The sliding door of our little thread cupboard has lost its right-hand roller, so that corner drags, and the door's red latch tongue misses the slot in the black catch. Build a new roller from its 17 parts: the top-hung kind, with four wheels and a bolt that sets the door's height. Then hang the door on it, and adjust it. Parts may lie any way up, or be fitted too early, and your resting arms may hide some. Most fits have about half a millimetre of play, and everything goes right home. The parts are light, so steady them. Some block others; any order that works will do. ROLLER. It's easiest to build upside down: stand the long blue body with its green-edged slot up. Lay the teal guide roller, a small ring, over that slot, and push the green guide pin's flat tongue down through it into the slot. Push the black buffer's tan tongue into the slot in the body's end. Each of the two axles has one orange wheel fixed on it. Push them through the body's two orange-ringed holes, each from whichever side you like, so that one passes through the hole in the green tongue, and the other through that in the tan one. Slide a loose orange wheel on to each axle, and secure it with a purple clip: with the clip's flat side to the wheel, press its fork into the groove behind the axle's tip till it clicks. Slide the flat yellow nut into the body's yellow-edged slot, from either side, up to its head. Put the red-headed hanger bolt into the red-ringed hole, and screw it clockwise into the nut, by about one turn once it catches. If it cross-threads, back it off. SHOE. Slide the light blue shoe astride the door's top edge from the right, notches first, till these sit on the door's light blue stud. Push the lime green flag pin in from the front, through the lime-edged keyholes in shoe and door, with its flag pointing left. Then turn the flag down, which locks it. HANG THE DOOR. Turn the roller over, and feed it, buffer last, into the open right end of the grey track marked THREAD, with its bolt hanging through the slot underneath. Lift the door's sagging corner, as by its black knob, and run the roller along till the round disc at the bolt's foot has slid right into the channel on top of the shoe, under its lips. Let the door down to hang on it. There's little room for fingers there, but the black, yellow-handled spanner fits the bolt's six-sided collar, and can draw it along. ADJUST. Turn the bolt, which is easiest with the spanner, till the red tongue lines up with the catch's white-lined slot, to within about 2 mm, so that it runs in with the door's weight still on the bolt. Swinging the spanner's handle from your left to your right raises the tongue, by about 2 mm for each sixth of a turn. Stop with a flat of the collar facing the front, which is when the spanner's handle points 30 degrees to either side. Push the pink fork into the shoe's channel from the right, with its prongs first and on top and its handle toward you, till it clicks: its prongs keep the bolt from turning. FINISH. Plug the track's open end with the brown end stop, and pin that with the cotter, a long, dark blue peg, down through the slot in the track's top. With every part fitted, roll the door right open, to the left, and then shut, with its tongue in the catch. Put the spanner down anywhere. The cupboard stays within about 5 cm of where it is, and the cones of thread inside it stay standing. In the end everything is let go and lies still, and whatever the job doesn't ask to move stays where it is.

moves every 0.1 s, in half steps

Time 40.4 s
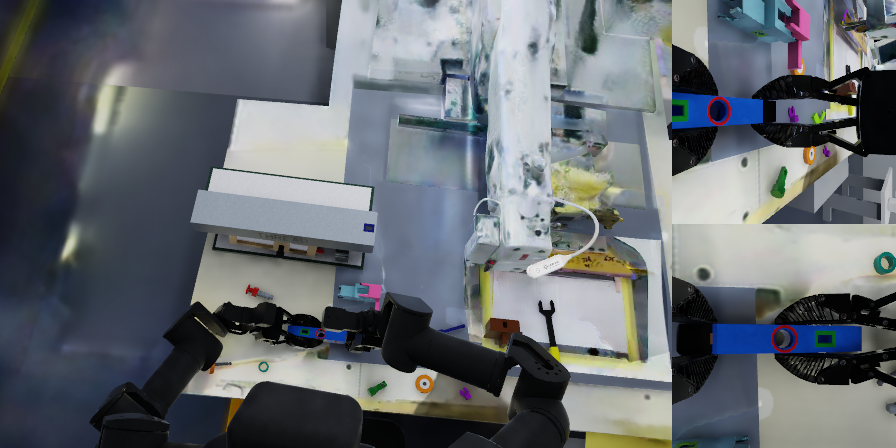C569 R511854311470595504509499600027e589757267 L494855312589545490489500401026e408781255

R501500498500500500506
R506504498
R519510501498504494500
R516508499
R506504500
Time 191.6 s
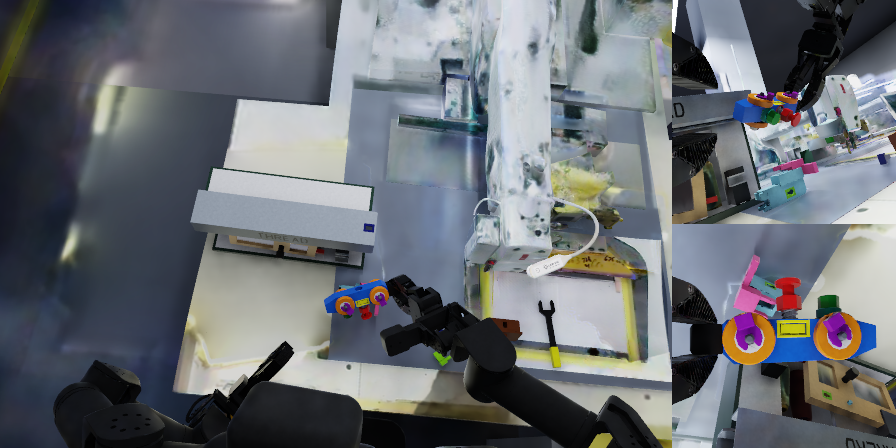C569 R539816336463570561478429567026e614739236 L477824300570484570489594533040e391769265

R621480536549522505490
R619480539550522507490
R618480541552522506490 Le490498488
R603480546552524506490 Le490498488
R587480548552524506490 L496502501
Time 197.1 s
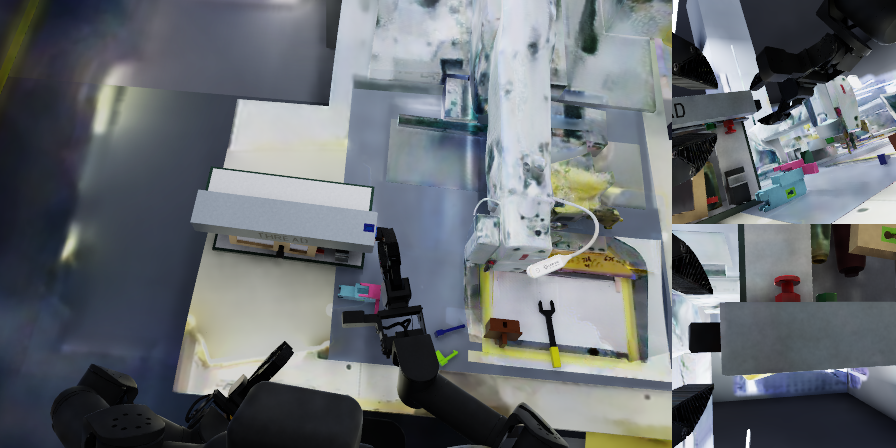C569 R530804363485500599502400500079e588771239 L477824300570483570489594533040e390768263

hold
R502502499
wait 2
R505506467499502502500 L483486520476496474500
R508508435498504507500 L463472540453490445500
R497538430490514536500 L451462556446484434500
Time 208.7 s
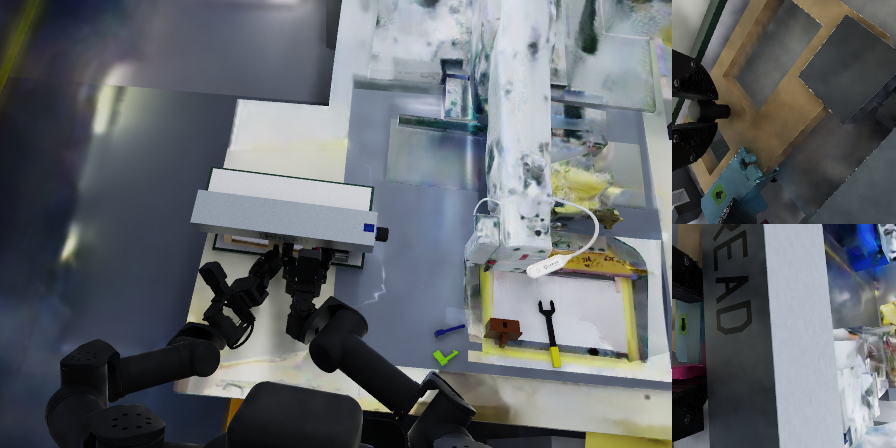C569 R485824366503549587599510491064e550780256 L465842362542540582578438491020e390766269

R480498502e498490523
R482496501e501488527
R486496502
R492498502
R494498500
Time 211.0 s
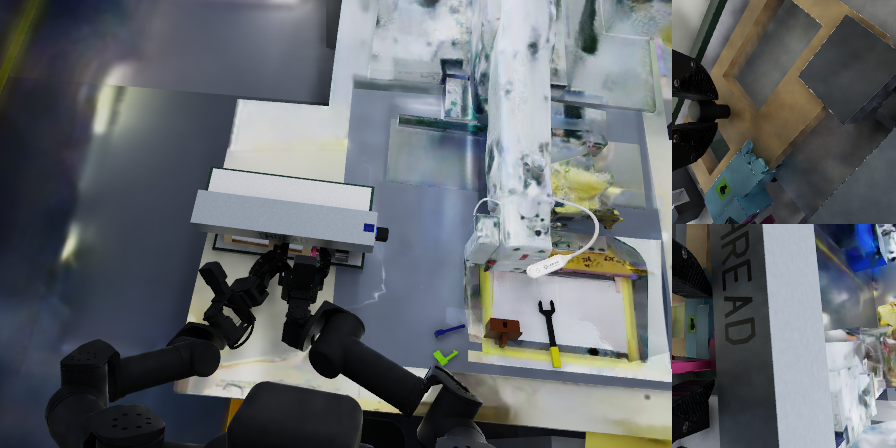C569 R485819360501549587599512492073e557778257 L465842362542539582578438491020e390766269

R592476436496492507500
R628480445495492504500 L494500502
R622476446497492505500 L488500501
R624484448497494503500 L482500503
R626496445494494502500 L480500504
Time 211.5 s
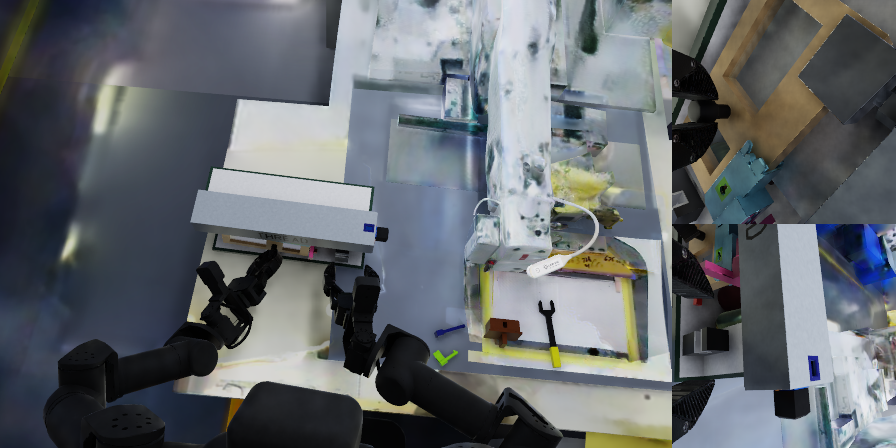C569 R513815345493552585599516498073e588769243 L464842363542539582578438490020e389765268

R626506445494494500500e601432423 L482500503
R628514445493496498500e589424425 L482500503
R625522443489498497500 L480500504
R628524445488498493500 L480500504
R626524445487498491500 L486500502
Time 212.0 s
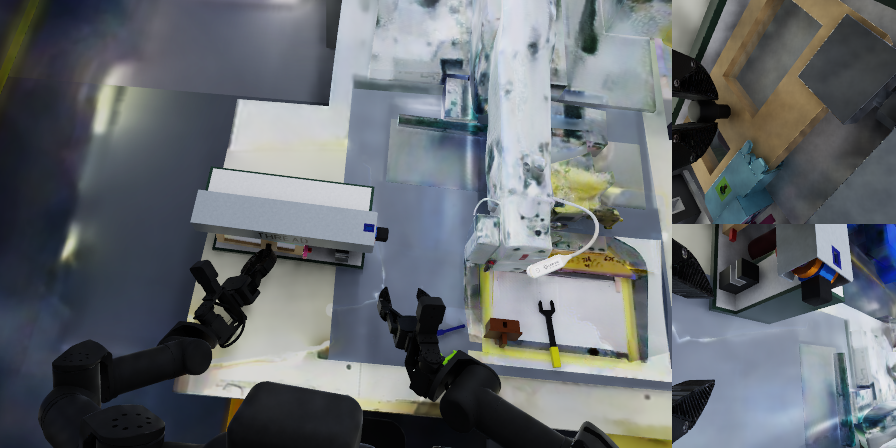C569 R544820331491560580599515500073e609748229 L460842363542539582578438490020e387764268

R626526445485498492500 L492500502
R624526446483500492500 L496500501
R626526445481502491500
R624536446481502491500
R624542448480502489500 L496500501
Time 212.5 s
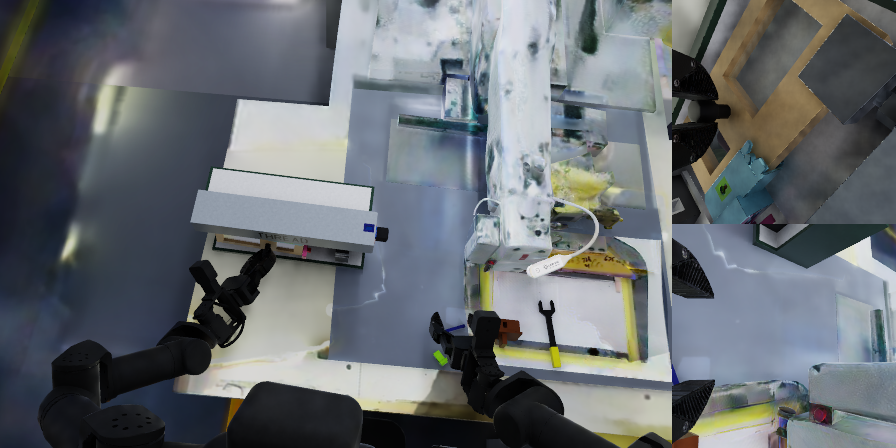C569 R573827318495572569600509498073e618724226 L460842363542539582578438490020e387764268

R620554447478504490500
R616558448479506491500
R616564446477508492500
R616566446477508492500
R589550462483506492500
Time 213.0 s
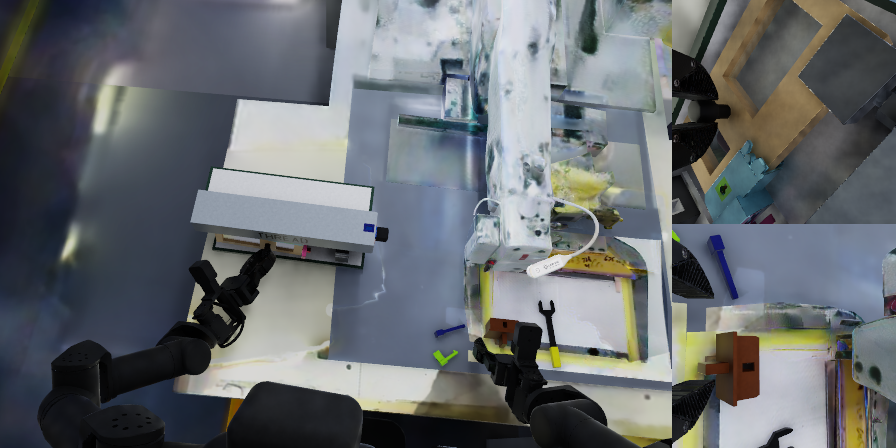C569 R601842305503584555600502491073e619718226 L460842363542539582578438490020e387764268

R563534474488504495500
R526516488
R510504499
hold
hold
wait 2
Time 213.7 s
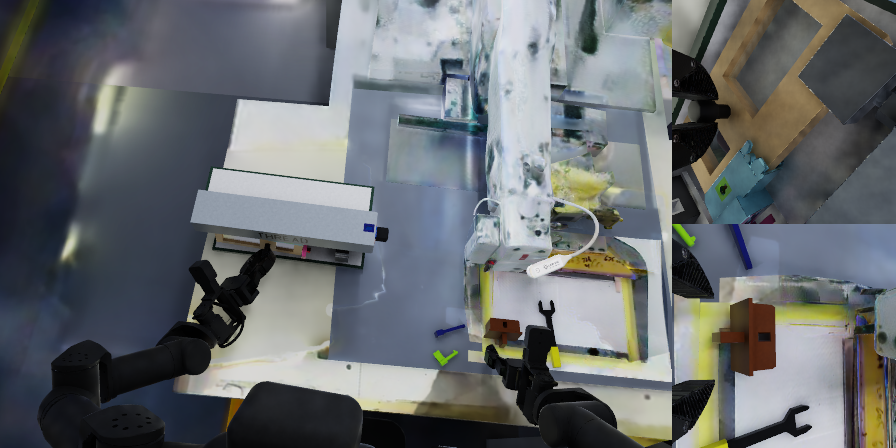C569 R606845303505586551600501490073e619719226 L460842363542539582578438490020e387764268

R500506506500500500460
R501512510499500498460
R500516515499500498460
R501518516500500500478
R503522518500500500490
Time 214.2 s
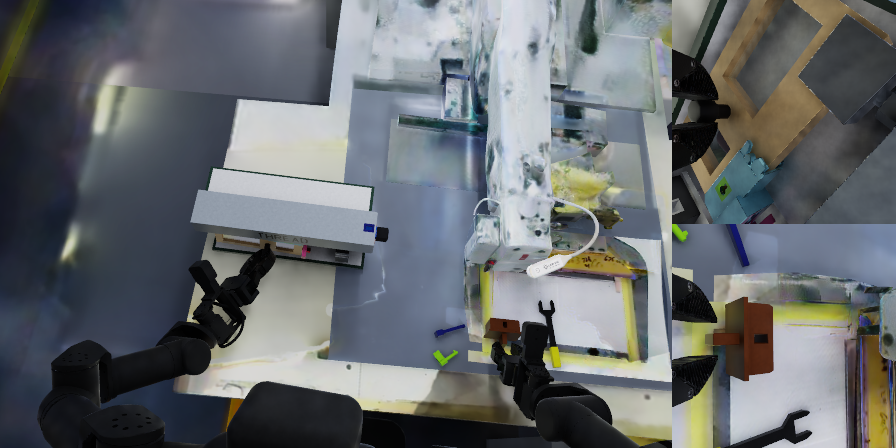C569 R606849305505586551600500490028e619723226 L460842363542539582578438490020e387764268

R502520516
R502516514
R503508510
R502508508
R502510508
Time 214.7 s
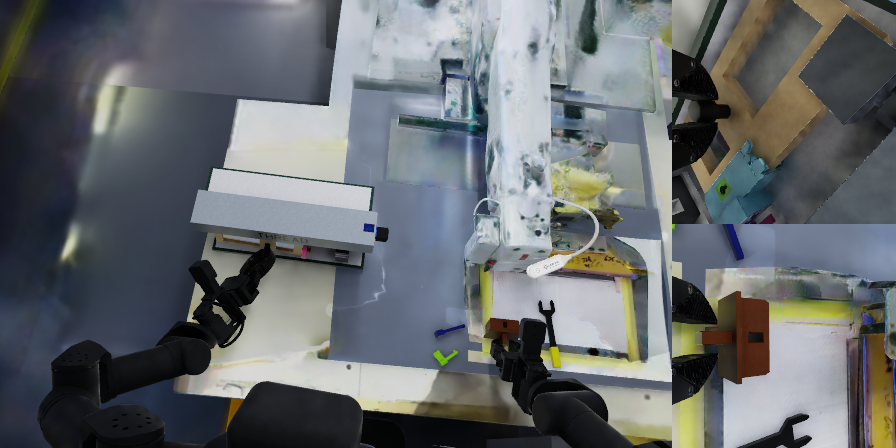C569 R606853308505586551600500490026e618728226 L460842363542539582578438490020e387764268

R500512508
R500512508
R501510510
R502506506
hold
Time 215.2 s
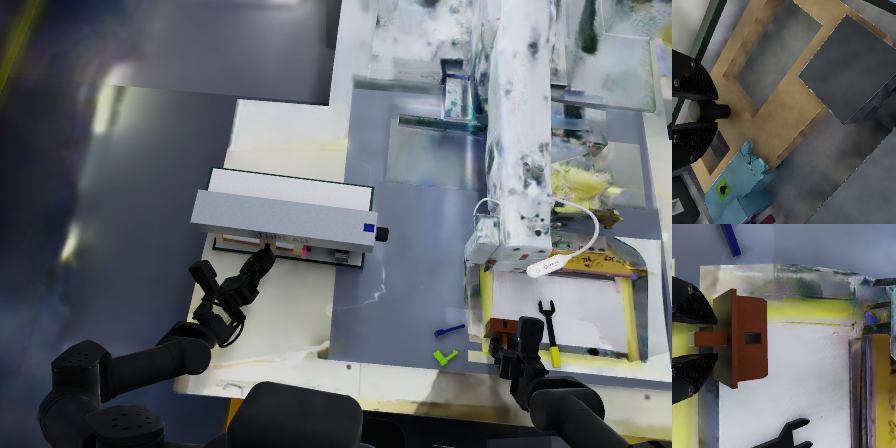C569 R606855309505586551599500490026e617731226 L460842363542539582578438490020e387764268

hold
hold
hold
R501500502502500499474
R500500500502500499474
R499500498500500500482
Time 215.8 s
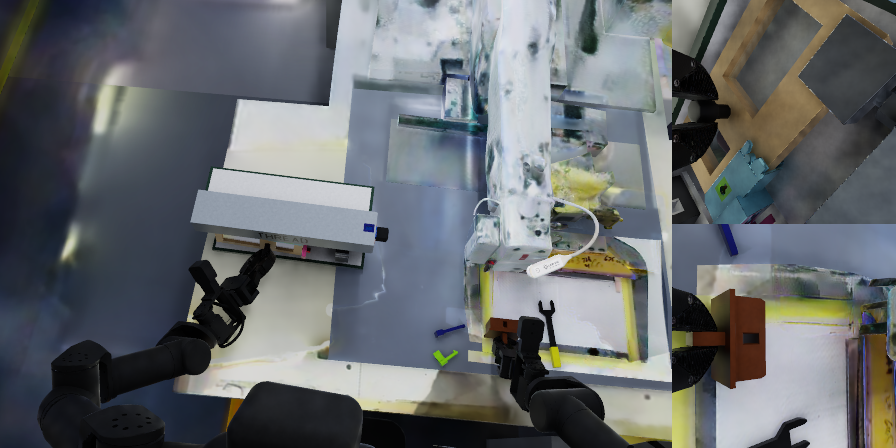C569 R607855310505586551600500490012e617731226 L460842363542539582578438490020e387764268

R499502498498500501489
R499502498498500501489
R499500498500500500489
R496468499500498500490
R492434502500496500490
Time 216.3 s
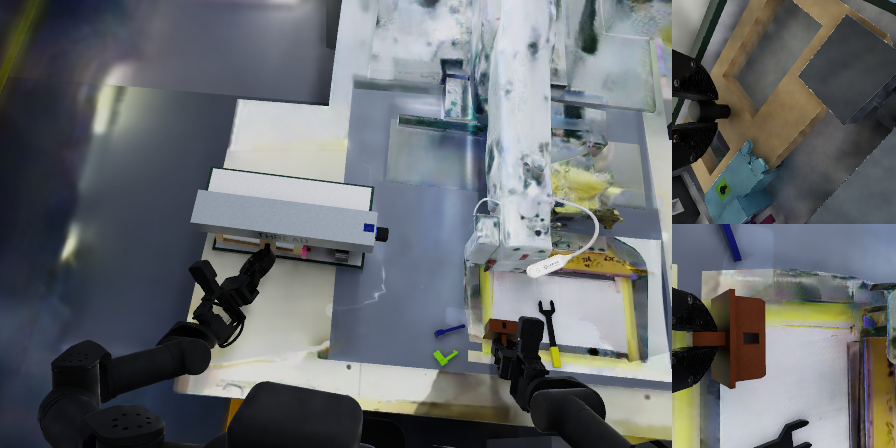C569 R606854309504586550600501490012e617730226 L460842363542539582578438490020e387764268

R461414530504480499490
R425414551504466501490
R401416562505458505490
R405414569507458504490
R401414560509454504490
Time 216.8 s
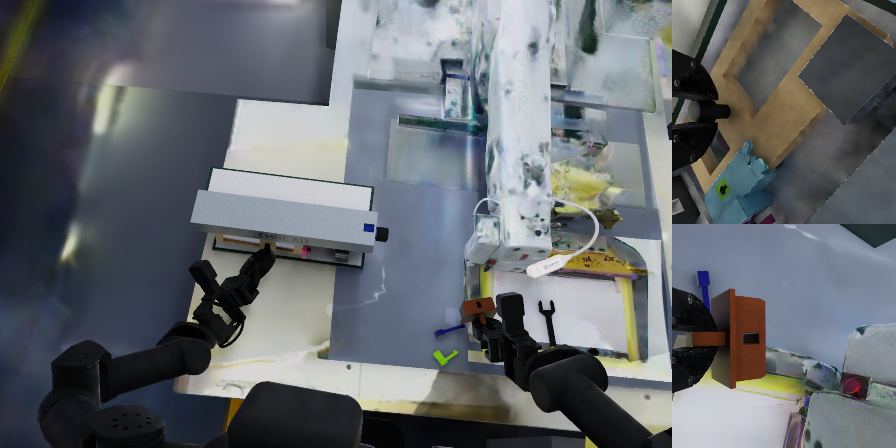C569 R586833318486585550597502522012e619720228 L460842363542539582578438490020e387764268

R395414553509450504490
R388416530507442504490
R387412518510438505490
R391418512510432505490
R396422515510428505490
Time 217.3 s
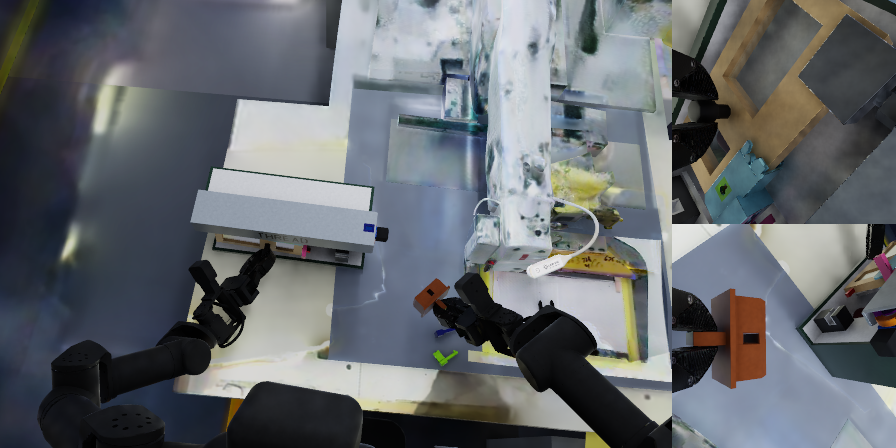C569 R558815322456582538570504572012e618723233 L460842363542539582578438490020e387764268

R421438560510430507490
R444454601510434507490
R474474634510448505490e437618607
R487484643508456506490e422590626
R489492636506464507490
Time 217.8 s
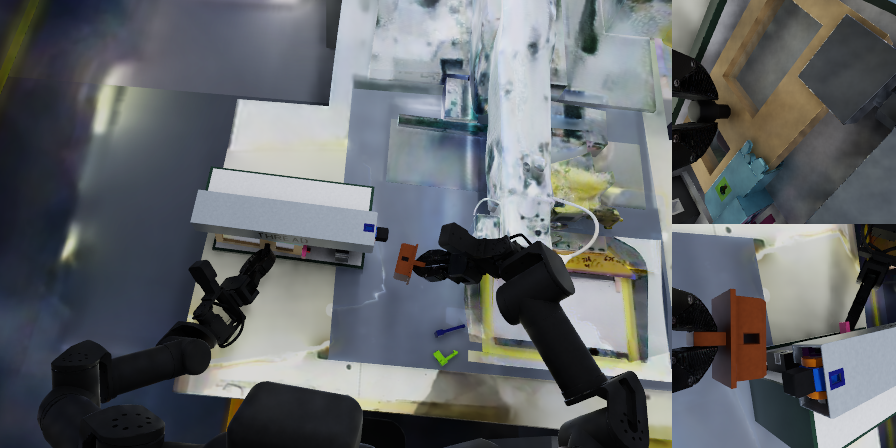C569 R549808343439578515526502596012e608744251 L460842363542539582578438490020e387764268

R487492629505468505490
R472492583502482501490
R462492542
R458494512
R457496508
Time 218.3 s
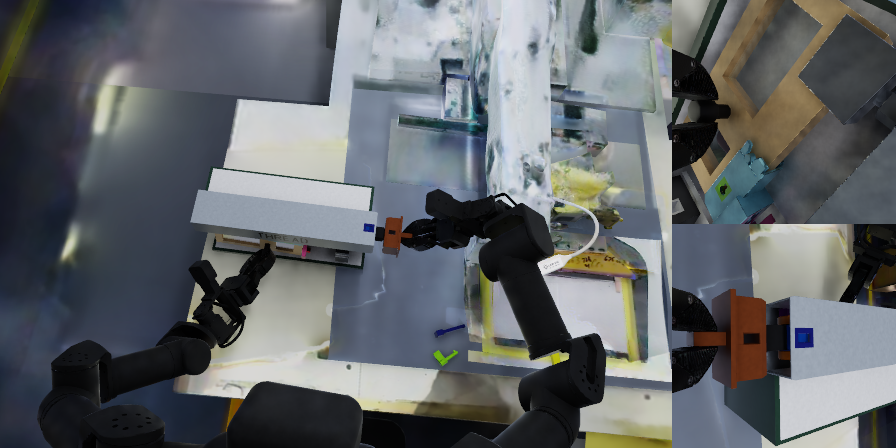C569 R541808360437577507513501599012e594747270 L460842363542539582578438490020e387764268

R471494506
R487494504
R499496504
R501496504
R501496504
R501496504
R501498502
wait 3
R498498501502500501505
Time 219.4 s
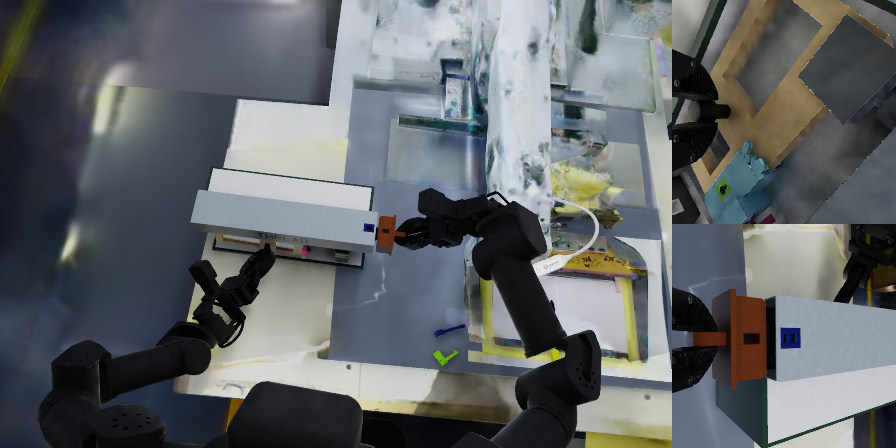C569 R538807360436577508512500599012e593748271 L460842363542539582578438490020e387764268

R496498501
R496496499
R496496501501502504500
R492498502
R490500501
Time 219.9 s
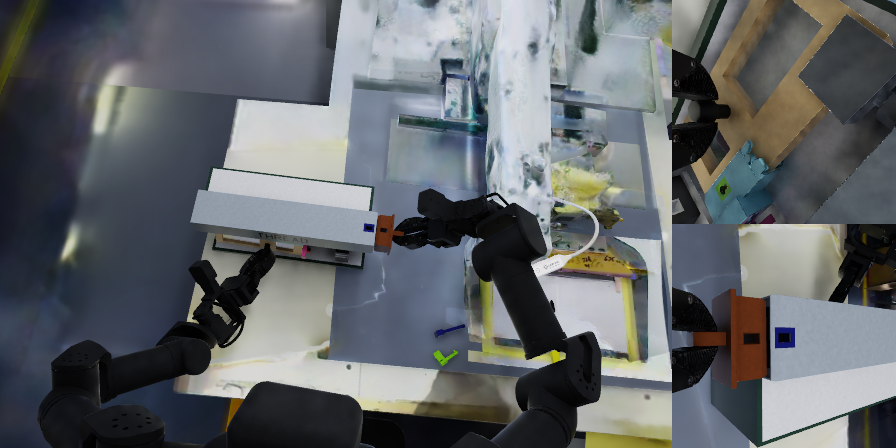C569 R537807361435576509513499599012e593748271 L460842363542539582578438490020e387764268

R486498502
R482498501
R482498501
R488498501
R492498500
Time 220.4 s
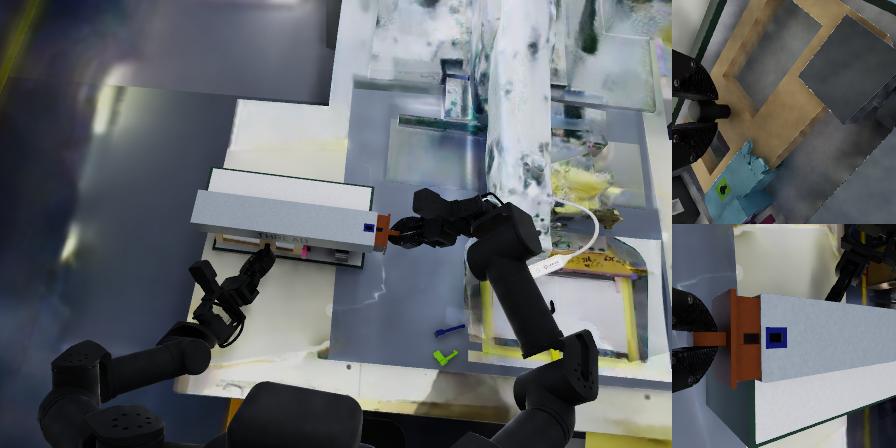C569 R534807361435576509513499599012e593749271 L460842363542539582578438490020e387764268

R494498502
R494498502
R494498502
R496498501
R496498501
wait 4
R490498501
R482498503
R476498503
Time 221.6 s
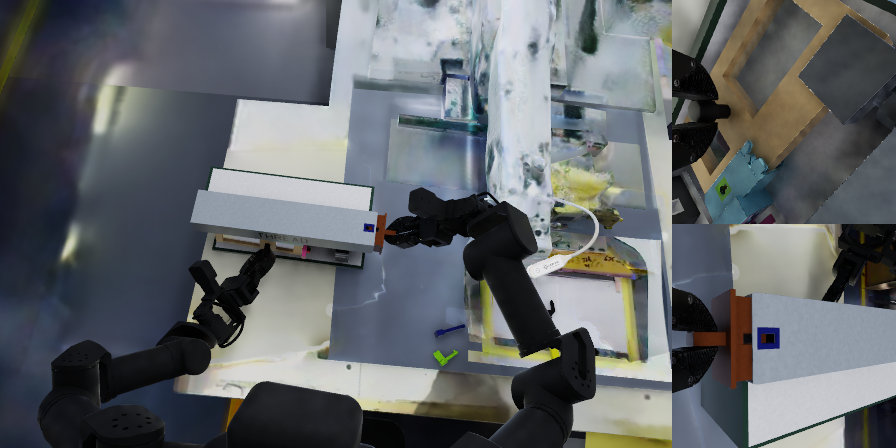C569 R532807361435575509513499599012e592749272 L460842363542539582578438490020e387764268

R482498503
R488498501
R488498501
R486498502
R486498502
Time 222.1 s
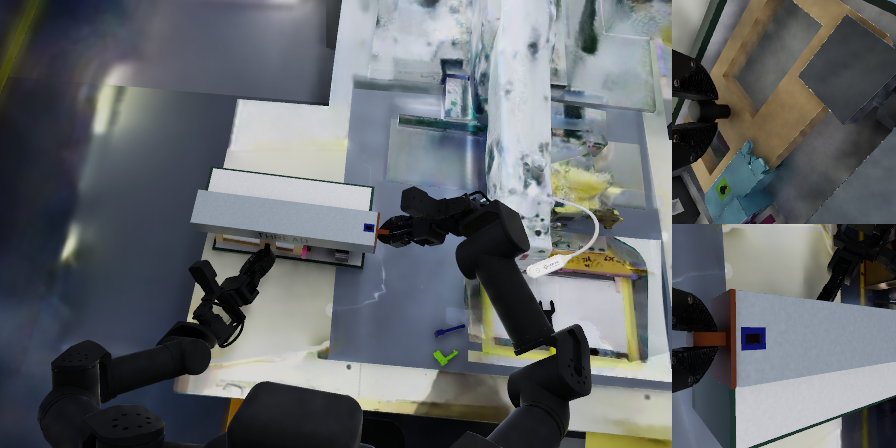C569 R528807362435576509513499599012e590749273 L460842363542539582578438490020e387764268

R492498502
R494498502
R498498501
R500498500
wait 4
R500498500500500500514
R500500500500500500509
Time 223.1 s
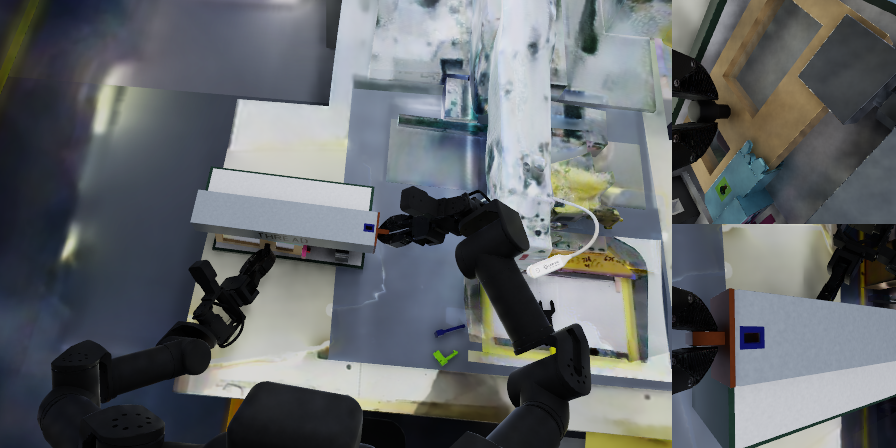C569 R528806362435576509513499599017e591749273 L460842363542539582578438490020e387764268

R500500500500500500507
R499504496
R499504496
R499504496
R522480490499498496500
R543458483498498492500
R561466466495494468500
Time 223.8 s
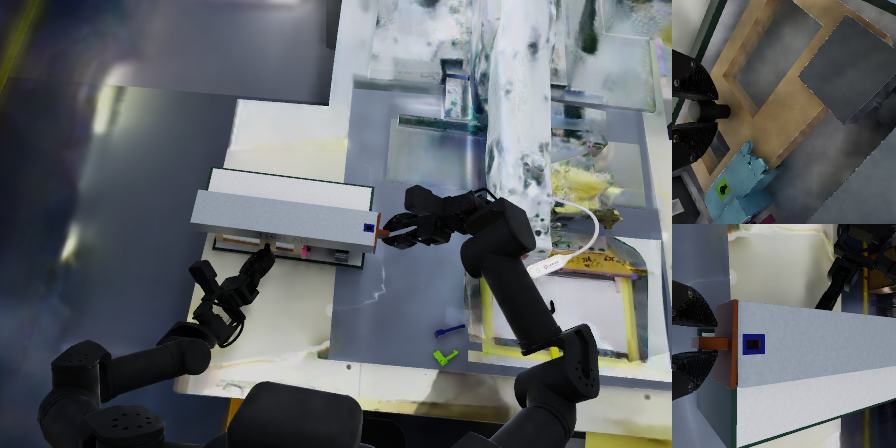C569 R533801359439579507511500599021e593746272 L460842363542539582578438490020e387764268

R561486443491486446500
R550514427491480438500
R550528429495482439500
R555556422499482438500
R556574419501480439500
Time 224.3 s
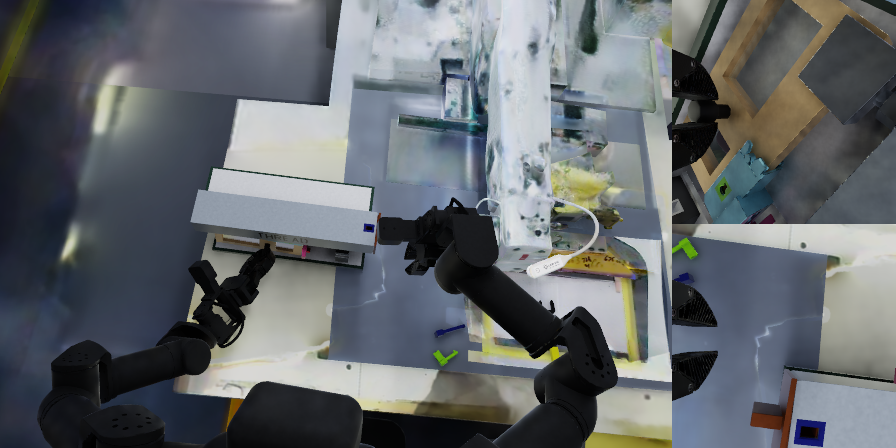C569 R545808342487599498495502600022e598739273 L460842363542539582578438490020e387764268

R556590411502478441500
R560592410505478445500
R554602412508478454500
R552610419508480462500
R547620424508484469500
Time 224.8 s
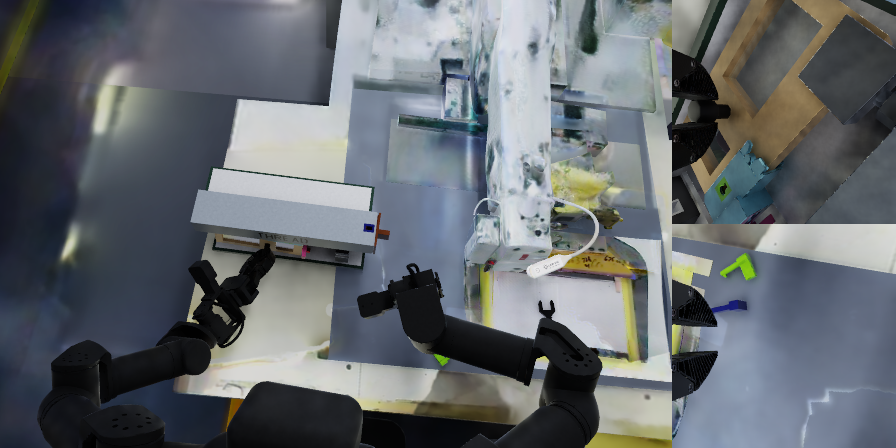C569 R557829324525597506478499598022e598742270 L460842363542539582578438490020e387764268

R542622430507486473500
R532596445505488480500
R528568459502492487500
R517530487502498493500
R512510497
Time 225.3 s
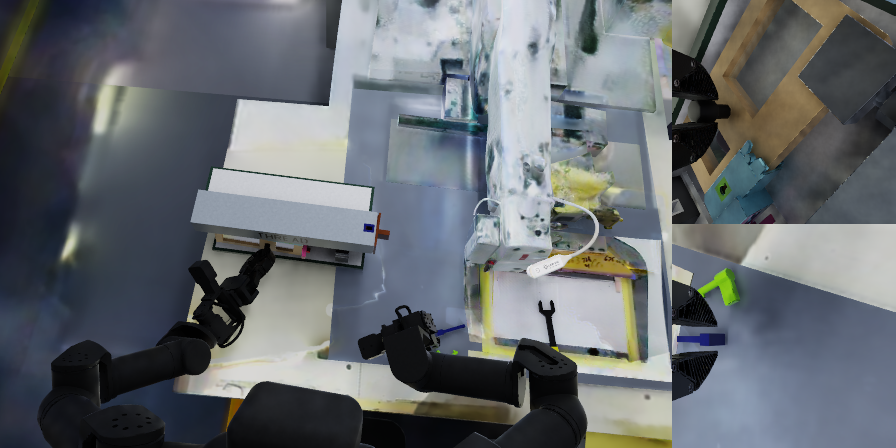C569 R562849312537592513469500595022e595751266 L460842363542539582578438490020e387764268

R508498506
R508498506
R508498506
R507498504
R505500503
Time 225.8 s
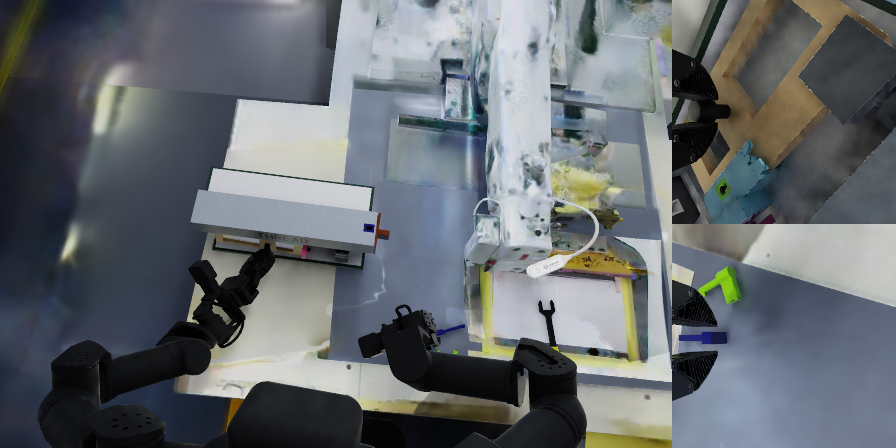C569 R563849313538592513469499595022e595751266 L460842363542539582578438490020e387764268

hold
hold
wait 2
R507514502501500502509
R512524505499502502509
R515524500496502501507
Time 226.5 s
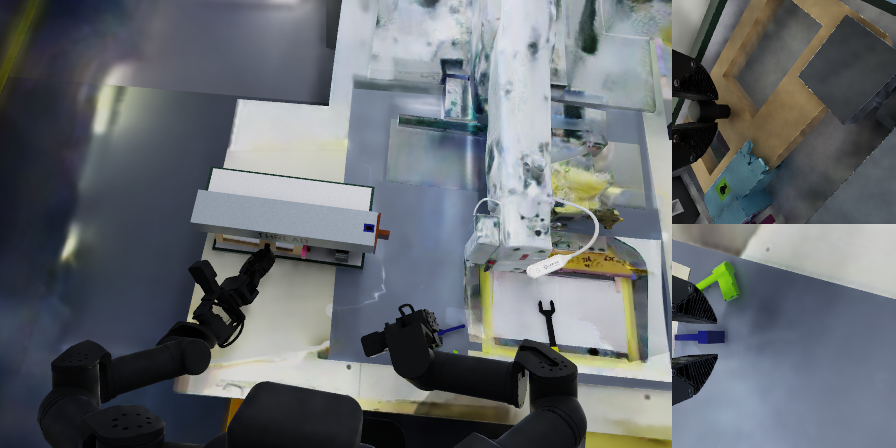C569 R565852314537592513470499595028e595752265 L460842363542539582578438490020e387764268

R509520502
R506518500
R506518500
R500510500
R498510501
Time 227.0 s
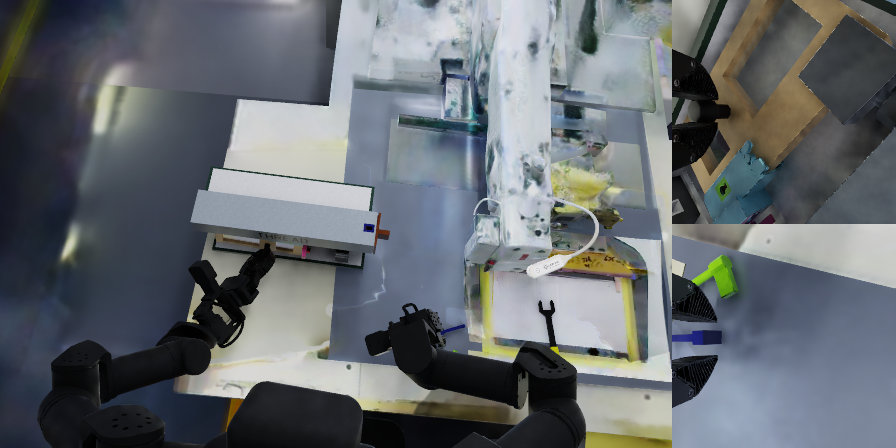C569 R567855315538592512470499596030e595753265 L460842363542539582578438490020e387764268

R500514500
R502516499
R502514499
R498508499
R498504499
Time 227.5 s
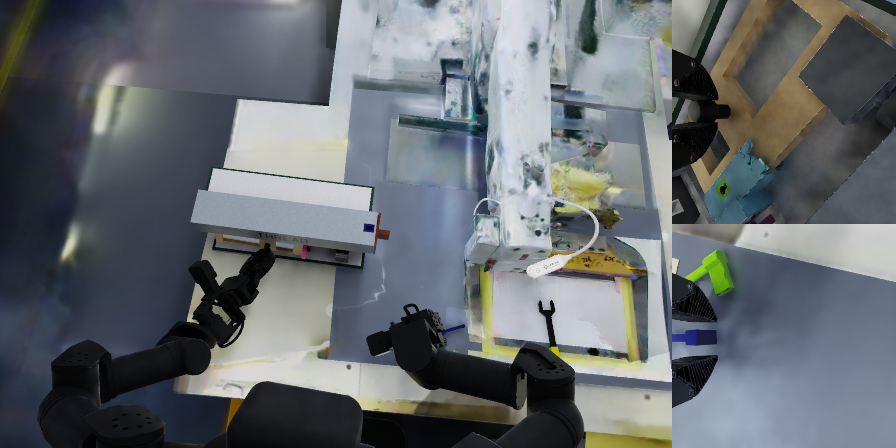C569 R568858315538592512470499596030e594754264 L460842363542539582578438490020e387764268

R496502499
R496502499
R495502497
R495502497
R496502499
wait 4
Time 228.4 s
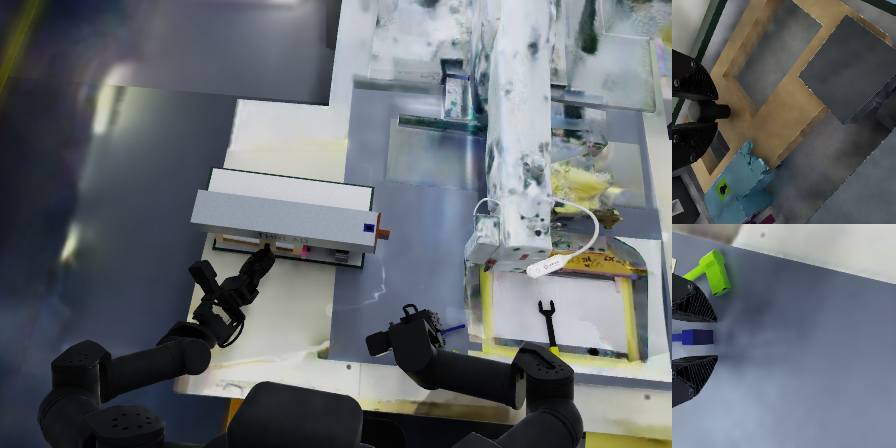C569 R567858315537592512470500595030e594754264 L460842363542539582578438490020e387764268

R500500500500500500471
R500500500500500500471
R500500500500500500478
R500500500500500500487
R500500500500500500487
R500500500500500500487
R499466502501502504490
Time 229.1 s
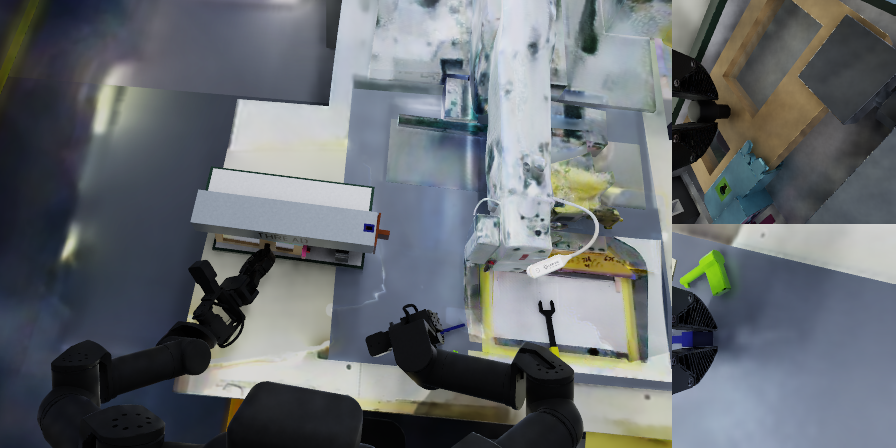C569 R567857314537592512470500595014e595753263 L460842363542539582578438490020e387764268

R497432503502504508490
R488420524510512528490
R478428538516520549490
R479426543518524557490
R479422541517522558490
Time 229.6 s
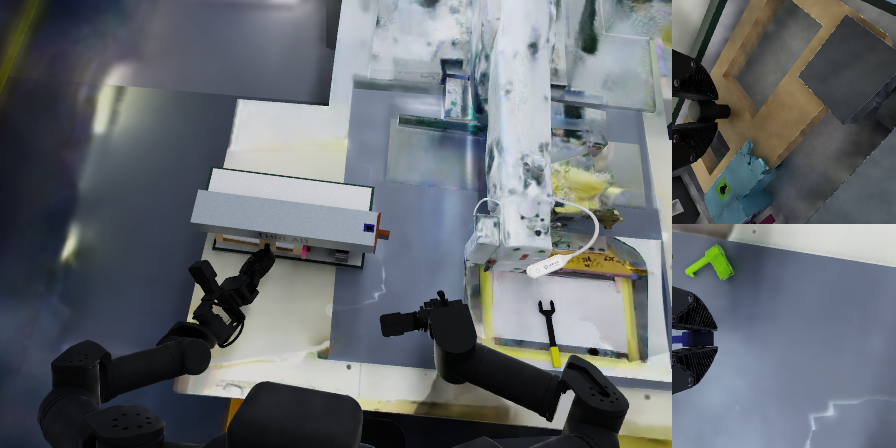C569 R561841320504598517486483598014e607742253 L460842363542539582578438490020e387764268

R482400538515514554490
R487378535516506549490
R496366530515496539490
R502364520513490530490
R498366521510490526490
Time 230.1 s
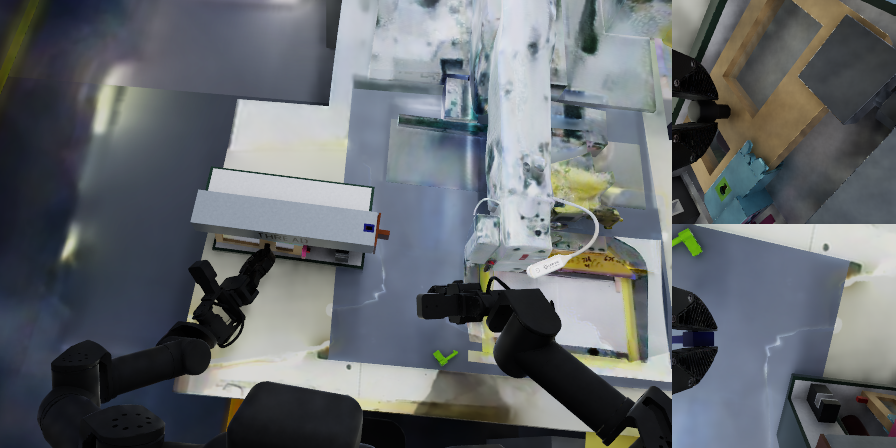C569 R556811326466590526495471596014e617726240 L460842363542539582578438490020e387764268

R493366527510490526490
R475378545502494530490
R461392559495496535490
R431414578491500540490
R419434588484504540490
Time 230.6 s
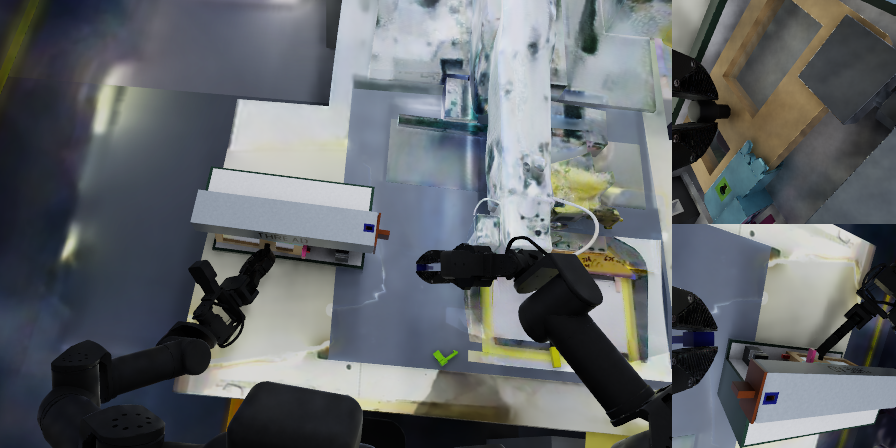C569 R547786336441578522500473596014e617724243 L460842363542539582578438490020e387764268

R411448588481506541490e445586597
R410450592481506541490e434580598
R409454590477508542490
R409456590476506540490
R438480566485504529490
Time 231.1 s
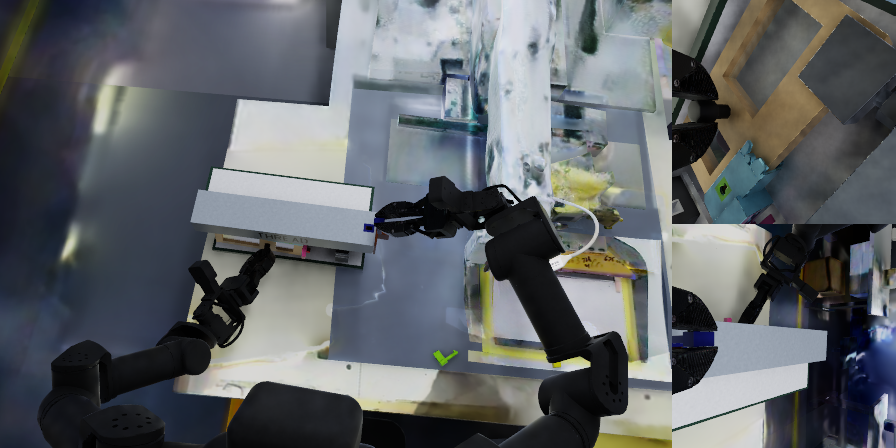C569 R522774359416554511511496599014e600741268 L460842363542539582578438490020e387764268

R463510540492504517490
R490518515495502505490
R495508504
hold
hold
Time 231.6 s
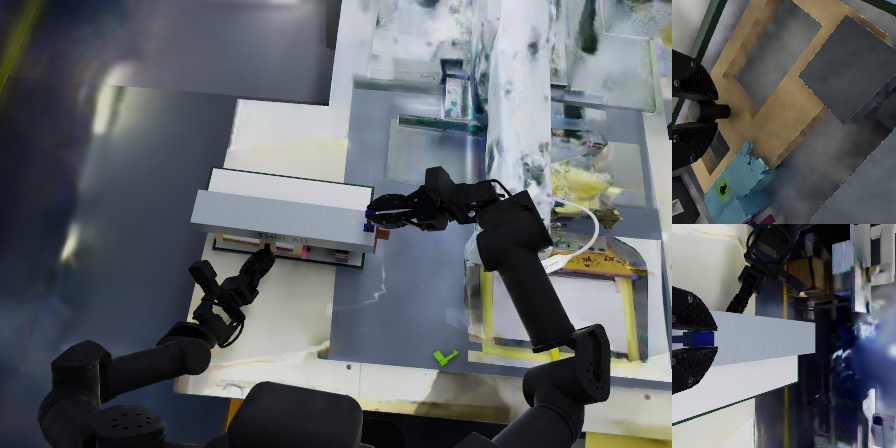C569 R519776363414550511512499599014e595744272 L460842363542539582578438490020e387764268

hold
R501502498500500500505
R501504496499498502500
R501508496
R503510497497498503500
R501512498
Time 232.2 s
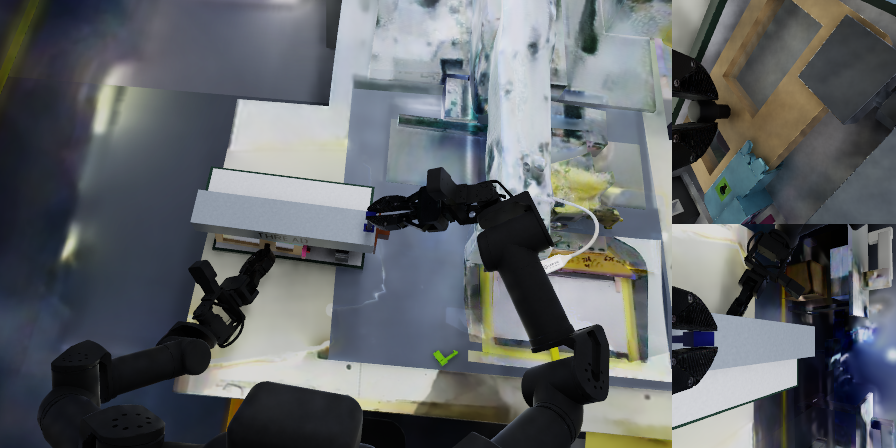C569 R519777362413548509511500599014e595744272 L460842363542539582578438490020e387764268

R500514500
R500516500
R499518498
R499520498
R499518496
